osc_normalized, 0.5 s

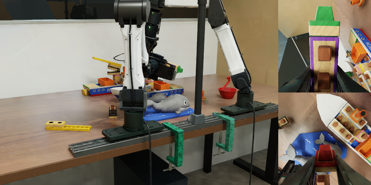R 326 30 228, 19 17 -97, 68 -74 0, 31. L 246 -21 193, 46 -89 -6, 19 17 -97, 31. Camera -784 651 379, 86 -46 -24, -47 -88 0

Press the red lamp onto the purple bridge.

[-0.069, -0.036, -0.028, 0.001, 0.005, 0.008, 0.60, 0.000, 0.000, 0.000, 0.000, 0.000, 0.000, 0.60]
